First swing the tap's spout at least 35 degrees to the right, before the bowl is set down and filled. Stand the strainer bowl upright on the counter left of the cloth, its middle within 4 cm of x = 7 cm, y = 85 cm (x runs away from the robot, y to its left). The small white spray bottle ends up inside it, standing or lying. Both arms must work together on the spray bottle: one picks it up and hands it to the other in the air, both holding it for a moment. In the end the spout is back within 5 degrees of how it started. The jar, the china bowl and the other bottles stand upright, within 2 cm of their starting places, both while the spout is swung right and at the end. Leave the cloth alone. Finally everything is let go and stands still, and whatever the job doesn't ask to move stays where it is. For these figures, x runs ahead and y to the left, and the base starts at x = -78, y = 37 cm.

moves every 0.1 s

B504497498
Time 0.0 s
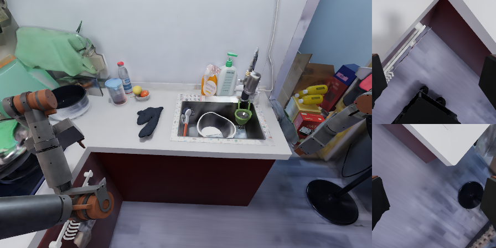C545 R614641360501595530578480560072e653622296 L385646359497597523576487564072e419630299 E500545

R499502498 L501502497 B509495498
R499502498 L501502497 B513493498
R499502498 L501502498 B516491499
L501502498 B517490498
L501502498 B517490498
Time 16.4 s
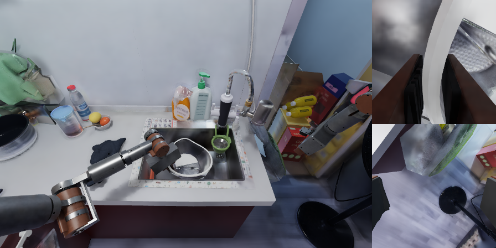C545 R613639360501595530578480560072e652620297 L477696371516598511581480555013e410626309 E500545

Re510491501 L500464497
Re513489501 L500452500
L501442501e496487515
L502438502e499483518
L501436503
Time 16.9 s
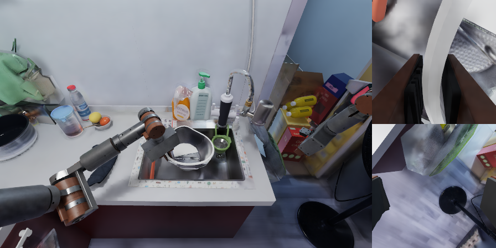C545 R613639360501596529577480560072e654618296 L477667370516598511581481555013e409620315 E500545

Re511489501 L501436502
Re512489501 L502436502
L497439501
L494440501
L483452499
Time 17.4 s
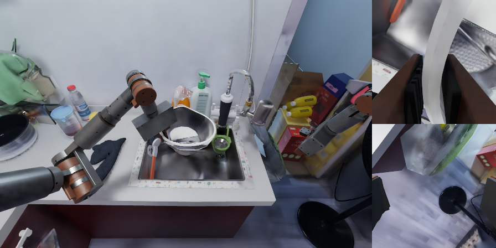C545 R613639360501596529577480560072e657616296 L474635370516598511581480555013e411609323 E500545

L474463498
Re509491501 L459476496
Re509490501 L448486494e461506503
R501501504502500502500 L442495493e453510499
R498503508504499506500 L438501493
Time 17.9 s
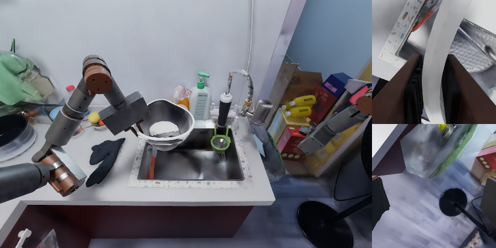C545 R612639361500595531578481560072e659614296 L452625367517598511581480555013e397609325 E500545

R499507513507499510500 L437502492
R499510517510499513500 L437501493
R500511517510499514500 L437501493
R500512516510499514500 L437501492e441501486
R498512516510499514500 L437501492e436497483
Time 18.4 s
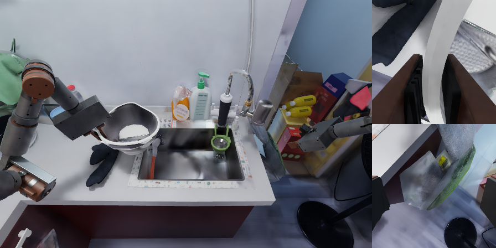C545 R612643372475583550580488559072e662623278 L415626362517598511581480554013e368613318 E500545

R497511516510498514500 L435501492
R495510516510498515500 L436501492
R493508517510499515500 L436501492
R490507516510499515500 L436501491e444489468
R489507516510498515500 L437500491e445485466
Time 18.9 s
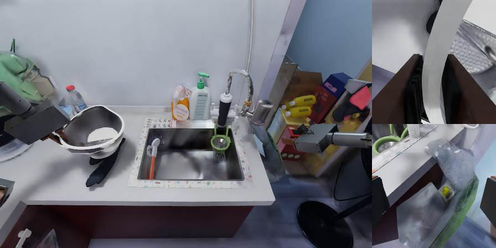C545 R609647382453561564579496561072e654634266 L381626358517598511581480554013e341611305 E500545

R482508521508497512500 L434501490
R475509525505497508500 L436501491
R470506525505496507500 L436501491
R467502524505496507500 L437501491
R467503522505497506500 L443508491e477493470
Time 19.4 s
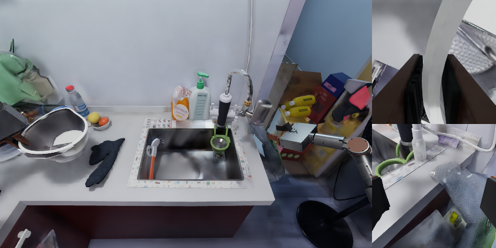C545 R598652393443548567575498566072e643639270 L350626354517598511581480554013e325606290 E500545

R467502522506497506500 L448513492e482495472
R469502521505497506500 L456521492
R470502521505497506500 L464527494
R478500516503498505500 L470529495
R486499510502499503500 L475529495
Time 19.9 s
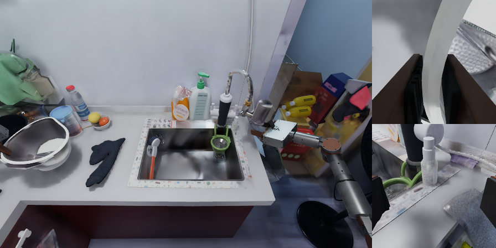C545 R582655403435536567571498570072e629642277 L326639351517598512581480555013e320608277 E500545

R493498506 L484520496
R498498502 L490512497
R500497502 L495505499
R500498502
R500498501
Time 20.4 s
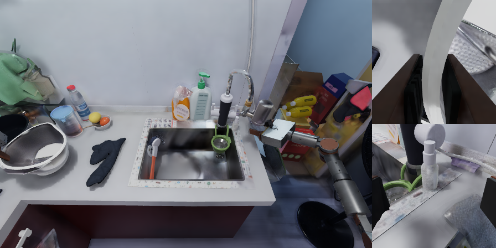C545 R581655404435534568571498570072e628642278 L322644350516598511581480555013e320609274 E500545

R501498501
hold
hold
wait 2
L500504500
L500508500
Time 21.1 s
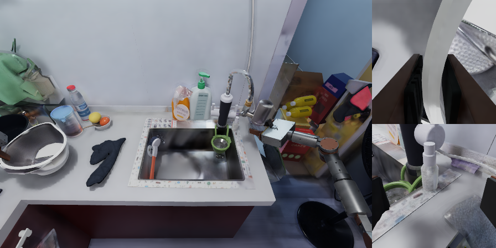C545 R581655404435534568571498570072e628642278 L322644350517598511581480555013e320610274 E500545

L500510500
L500511500
L500510500
L500508499
L500504499
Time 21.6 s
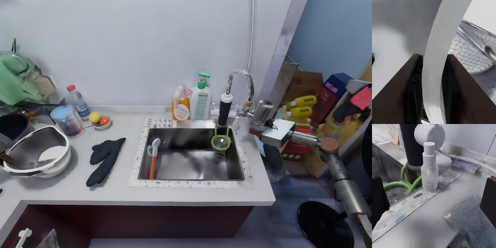C545 R581655404435534568571498570072e628642278 L322650350517598511581480555013e321611273 E500545

L500501500
hold
hold
hold
R500499500500500500490 L500500500500500500533
R500500500500500500490 L500500500500500500533
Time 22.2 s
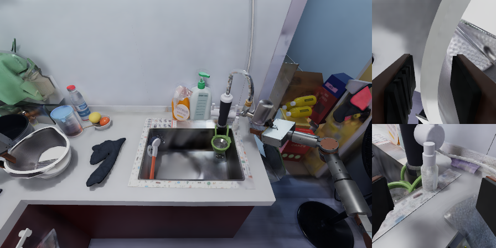C545 R581655404435534568572498570064e628642278 L322650350517598511581480555036e321611273 E500545

L500500500500500500518
hold
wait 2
R494502503500502500500 L499493499
R489504506500505501500 L498486498
R482507508499508501500 L495474497
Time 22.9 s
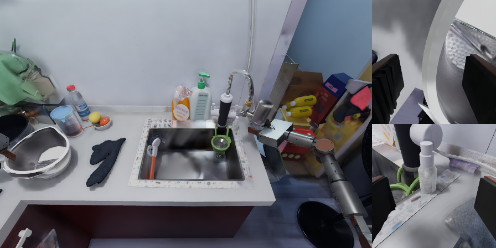C545 R579656406439534571576499565062e625643278 L322645349517598511581480555045e320610274 E500545

R478509509499510500500 L493465497
R481507507500508500500 L494473498
R487503505501506500500 L497483499
R494502502 L499492499
R498501499 L499498501e503502502
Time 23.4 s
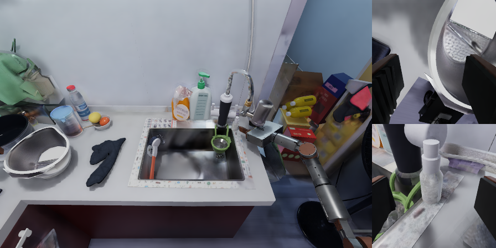C545 R571659409447534578583499556062e615645276 L320635348517598512581480555045e318605276 E500545

Le503503502
hold
hold
hold
R496505505500498500495
R493509510500496500495
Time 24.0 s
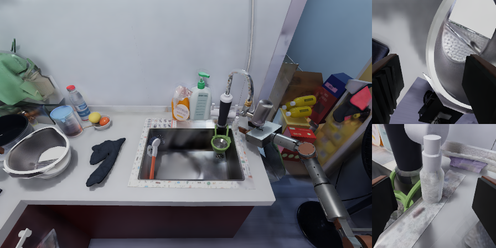C545 R571660410446534577581498558059e615644278 L320635349517598512581479555045e318606276 E500545

R490514515499494501500
R487518519499493501500
R488513519500497500500
R489509517
R489507512
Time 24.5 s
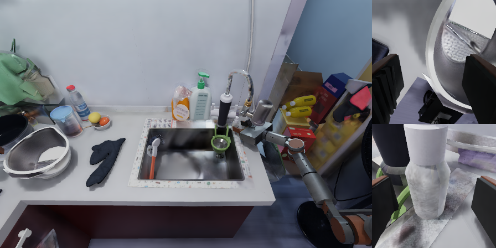C545 R565668419441535573577499563058e611640288 L320635348517598512581480555045e318606276 E500545

R491506509
R495502505500500500465
R498500501500500500465
R500500500500499500486
R500500500500499500491
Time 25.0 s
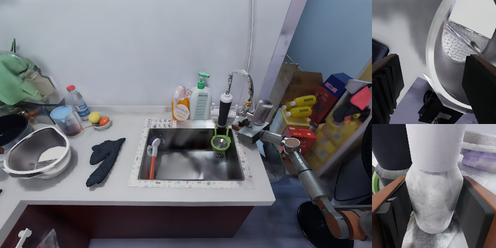C545 R563669421441534573577499564032e608639290 L320635348517598512581480555045e318606276 E500545

R501500500500500500492
R500500500500500500492
hold
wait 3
R503496496
R507491492
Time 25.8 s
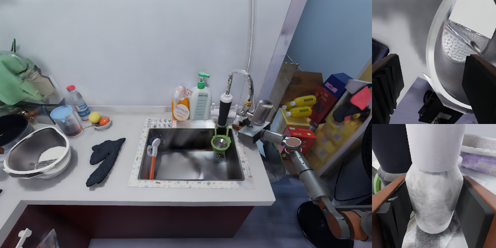C545 R563668421440534573577499564032e609639290 L320635348517598512581480555045e318606276 E500545

R512487484 L506497502
R515484478 L512494504
R516488465500498500490 L522489509
R516492453500496500490 L531485513
R514496447500495499490 L534484514
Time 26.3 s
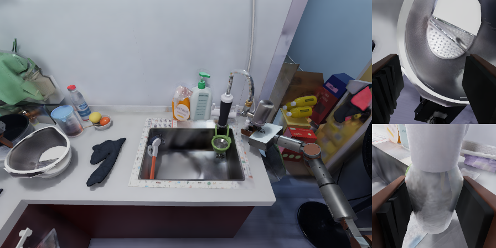C545 R571660402437534570574499567032e621644275 L330630353517598512581480555045e320604282 E500545

R511495445500494499490 L534483514
R497495452500494499490 L534483514
R485495460500493500490 L535484514
R467493467499492500490 L536486514
R452492474500491500490 L537488513
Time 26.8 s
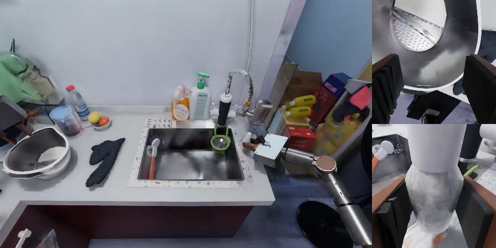C545 R562657380428534561565499576031e626647261 L350622360517598512581480555045e324600294 E500545

R445491477501490500490 L538490511498497499500e508490521
R442491479500491500490 L539492510496494497500e510489523
R440490481500491500490 L539495508494493497500
R439490483500491500490 L540496507494493497500
R438489488500492501490 L541497507495493497500
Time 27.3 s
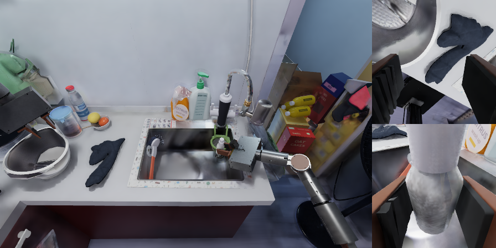C545 R533653370420535549552499586031e616648264 L369619364520598506573481566045e331597306 E500545

R438490492500494501490 L541498507494493497500
R437490496500496500490 L541499507494493497500e518495520
R437490500501496500490 L542499506494492496500e517494518
R437490502501496501490 L540499506494492497500
R435490503500497501490e451489514 L541499506494493497500
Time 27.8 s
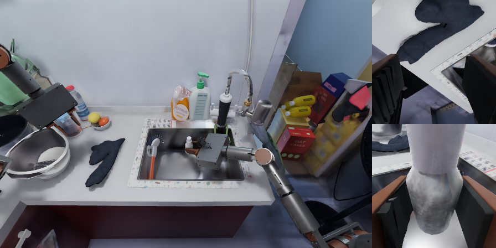C545 R500649368416535541544499590031e595646272 L391619367526597497561486578045e342597317 E500545

R436490503500497501490e452487515 L541498506494493497500
R436489503500497501490 L541499506494493497500
R436490503500497500490 L541499506494493496500
R436490503500497500490 L541499506494493496500e524498513
R438491502500497501490e471476527 L540499506494493497500e524497512
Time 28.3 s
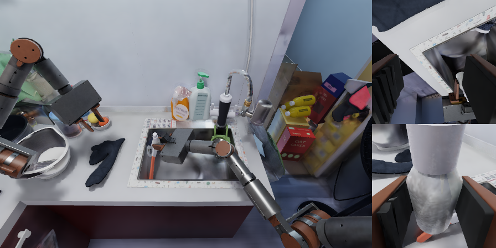C545 R462645371414534537539499592031e570635281 L415618370534594489546493588045e358597325 E500545

R439489502500497501490e475472530 L540499506494492497500
R451491502501497499490 L539499505495493497500
R460492503501498500490 L537499505495494497500
R472495501 L525499503496495498500
R483495500e499487517 L515499502498497499500
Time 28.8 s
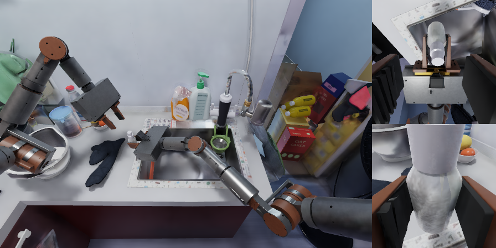C545 R440642371412534534536499593031e558624290 L433618373540591485535500594045e370596330 E500545

R493498500e506493514 L507500501
L502500500
hold
hold
L502504499
L504509499
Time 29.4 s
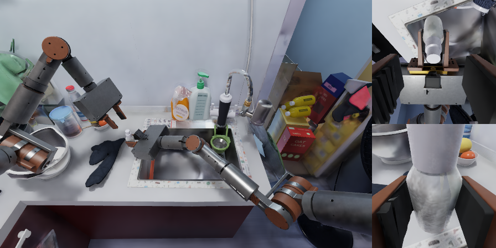C545 R439641371412534534536498593031e560623294 L434619373540590486534499594045e371597330 E500545

L506516498
L508521497
L509522497
L508521497
L506516497
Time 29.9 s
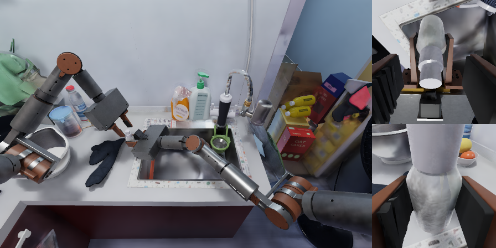C545 R439641371412534534535498593031e560623294 L438628372540590486534500594045e373602327 E500545

L504511498
L502505499499500500466
L500501499499500500466
L500500500500500500486
L500500500500500500490
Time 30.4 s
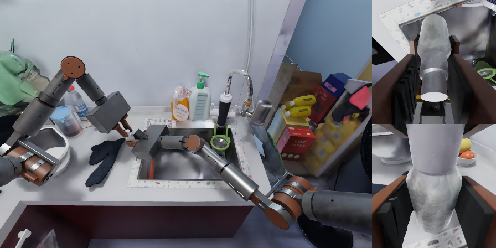C545 R439641372412534534536498593031e560623294 L439631371540590485534500594021e373604326 E500545

L500500500500500500491
L500500500500500500491
hold
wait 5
R500500500500499500524
R500500500500499500524
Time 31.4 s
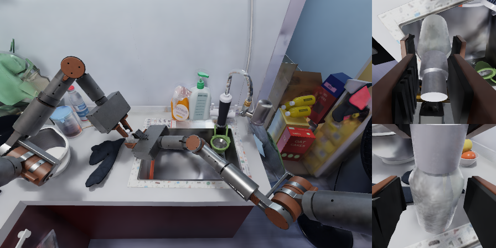C545 R439641371412534533535499594050e560623294 L439631371540590485534501594021e373604326 E500545

R500500500500500500509
hold
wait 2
R506500500 L493498500
R513500498 L487495499
R528500497 L471490499
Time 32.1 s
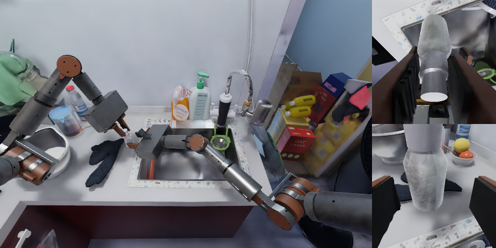C545 R443641371412533533535499594055e565625293 L435629371540590485534500594021e370603326 E500545

R540501495e542520503 L457486498
R549502494e551521502 L447482498
R554502492501499499500 L441480497e469493492
R557503493 L437481497e468492490
R556502494500499500500 L438484497
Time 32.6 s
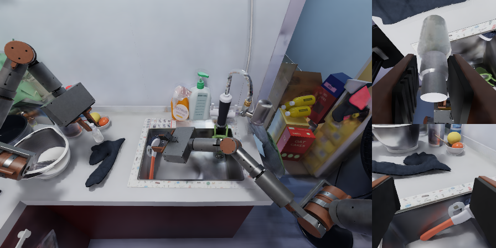C545 R470641367412534532534499594055e589636291 L405620369540591485535500594021e353599321 E500545

R556503493500499500465 L436489496501497500490
R555503493500500499465 L436493495500494500490
R555502493500500499486 L436497495500493500490
R556502493 L436499495500493500490
R556502493e543504484 L436500494500494501490e463485475
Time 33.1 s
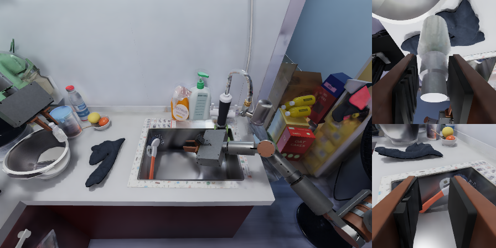C545 R500641363411534531533499594021e615640286 L370617367541591490525499597021e335595311 E500545

R556502493e542502482 L437501494500494501490e465483475
R555502493500499500500 L446511494499494501490
R555502492 L457519496500494500490
R555502493 L472531497500497500490
R555502493 L482540497
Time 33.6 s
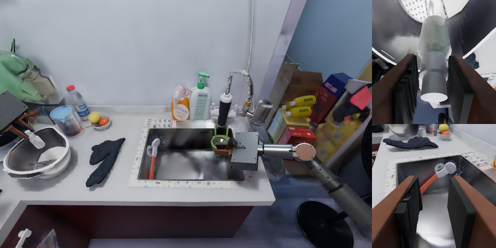C545 R529640358411533530532499595020e639637277 L347627365541591493518499598021e324593301 E500545

R557501495500499499500 L492545497
R557501496 L498547498
R556499499499497499500e529488487 L500541498
R555498499500495499500e524488491 L500535498
R556497502500496500500 L501525499e509514498
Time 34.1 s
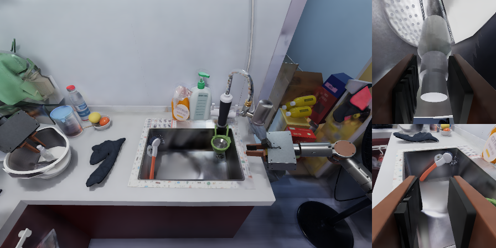C545 R556639356409534525526498597020e655631270 L345647365541591493518499598021e326601296 E500545

R556497502499496500500 L501516499e508511500
R552493507500496500500 L501511500
R547489511500495500500 L500510500
R537482519500495499500 L500505500
R526475526501494499500
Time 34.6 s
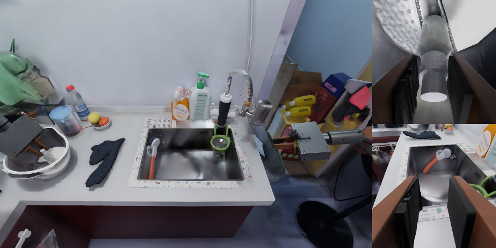C545 R584633362407535515515500599020e665620277 L346654365542591493518500598021e328605296 E500545

R514468534501494500500e490483548
R505464540500494501500e481482555
R501465538501494501500
R499470531502496500500
R499479521501497500500
